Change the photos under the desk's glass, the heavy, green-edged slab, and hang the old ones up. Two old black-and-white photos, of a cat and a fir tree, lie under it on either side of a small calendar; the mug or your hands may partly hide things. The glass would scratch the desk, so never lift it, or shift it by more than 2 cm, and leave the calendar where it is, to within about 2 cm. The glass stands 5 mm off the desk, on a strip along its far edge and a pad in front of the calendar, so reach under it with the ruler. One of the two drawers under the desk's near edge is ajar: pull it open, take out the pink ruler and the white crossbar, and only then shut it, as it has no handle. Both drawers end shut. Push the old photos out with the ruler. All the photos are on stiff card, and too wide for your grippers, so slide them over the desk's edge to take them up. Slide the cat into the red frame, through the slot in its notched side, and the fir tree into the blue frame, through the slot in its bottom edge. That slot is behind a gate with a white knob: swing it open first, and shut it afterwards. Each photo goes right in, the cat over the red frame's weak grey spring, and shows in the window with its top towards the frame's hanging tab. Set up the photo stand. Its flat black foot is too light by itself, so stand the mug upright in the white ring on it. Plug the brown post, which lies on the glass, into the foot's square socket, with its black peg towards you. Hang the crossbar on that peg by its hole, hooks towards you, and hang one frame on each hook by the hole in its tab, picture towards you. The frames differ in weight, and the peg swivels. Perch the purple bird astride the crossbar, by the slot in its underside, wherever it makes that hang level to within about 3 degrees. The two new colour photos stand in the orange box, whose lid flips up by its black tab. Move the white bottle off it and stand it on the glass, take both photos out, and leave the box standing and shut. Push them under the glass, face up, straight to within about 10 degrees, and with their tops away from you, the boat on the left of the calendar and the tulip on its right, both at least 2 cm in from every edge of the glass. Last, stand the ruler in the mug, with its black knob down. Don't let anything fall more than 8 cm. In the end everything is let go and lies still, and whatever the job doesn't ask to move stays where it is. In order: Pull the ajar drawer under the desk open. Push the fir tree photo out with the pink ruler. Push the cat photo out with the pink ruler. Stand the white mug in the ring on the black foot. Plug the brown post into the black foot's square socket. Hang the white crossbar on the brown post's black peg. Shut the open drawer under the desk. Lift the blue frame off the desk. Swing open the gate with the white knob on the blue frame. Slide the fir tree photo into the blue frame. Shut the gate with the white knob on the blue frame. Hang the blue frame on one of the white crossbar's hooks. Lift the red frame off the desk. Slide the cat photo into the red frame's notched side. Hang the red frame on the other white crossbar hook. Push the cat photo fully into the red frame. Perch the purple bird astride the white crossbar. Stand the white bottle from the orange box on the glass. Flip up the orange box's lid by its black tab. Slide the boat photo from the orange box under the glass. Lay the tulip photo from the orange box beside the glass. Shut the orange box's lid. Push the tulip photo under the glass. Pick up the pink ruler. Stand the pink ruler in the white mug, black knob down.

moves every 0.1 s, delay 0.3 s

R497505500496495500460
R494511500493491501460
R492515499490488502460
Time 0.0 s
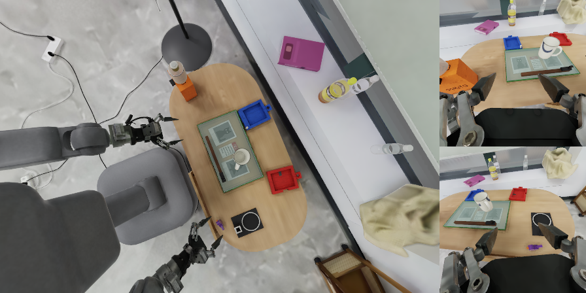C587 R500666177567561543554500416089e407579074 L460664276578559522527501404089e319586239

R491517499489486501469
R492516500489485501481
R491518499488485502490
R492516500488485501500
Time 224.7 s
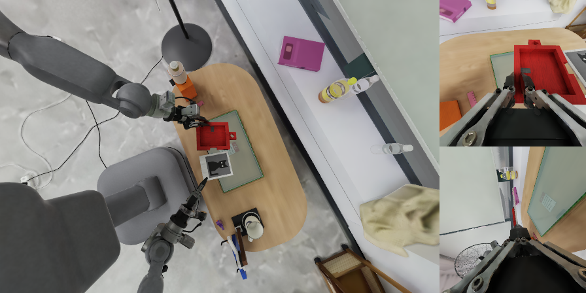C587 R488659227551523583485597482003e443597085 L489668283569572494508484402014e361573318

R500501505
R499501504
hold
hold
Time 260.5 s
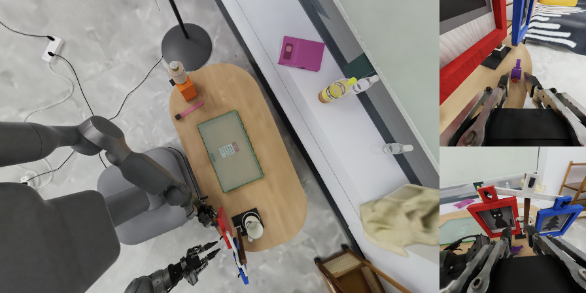C587 R500666155586538535537501407029e398573075 L502705161561550439430499429027e399621261

R481491475496493506500 L498500499500500501484
R478490472496492507500 L499501500500500500484e505499504
R485495482497495505500e508468491 Le505498505
R486494482497494505500e506468494 L490491498
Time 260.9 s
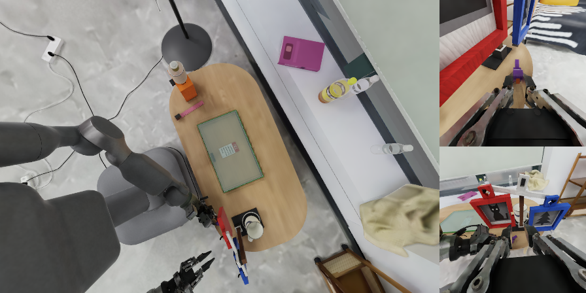C587 R494664146579546539544500410029e403559067 L502705161562550440430499428017e399621261

R482492476496493506500 L482481495
R485494478496495505500 L483480491
R492497491498498502500 L490473489499502500490
R498499499 L494468493500503500490
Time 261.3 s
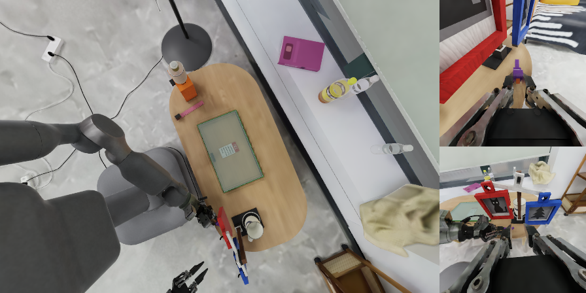C587 R487661138572554544552500415029e408544062 L500703161562551440431500428017e399621263

L497461492499503498490
Re488501503 L498459491499503498490
Re486502504 L497461492500504499490
R502499498 L499459492500504499490
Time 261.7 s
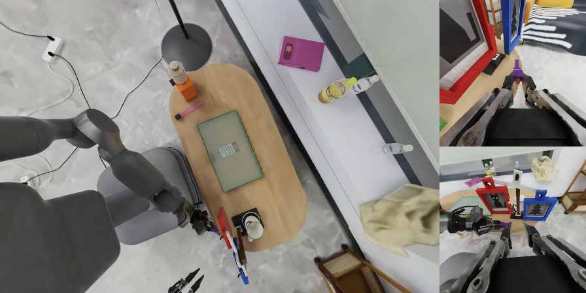C587 R484660134568557545555500417029e411536061 L496693157560551439429500430017e396620267

R502499499 L499459492499503499490
L498459492499503499490
L498460493500503499490
Re490502503 L499459493500503499490
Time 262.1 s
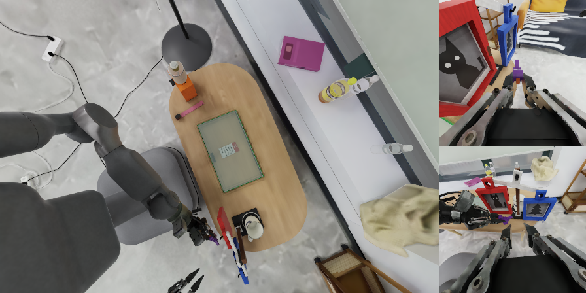C587 R484660134569557545555500417029e408537062 L495678154558551436425501433017e396619271

Re488502504 L499459492499504499490
R502500499 L500460493499504498490
R502500500 L501460495500503498490
L500460495500503499490
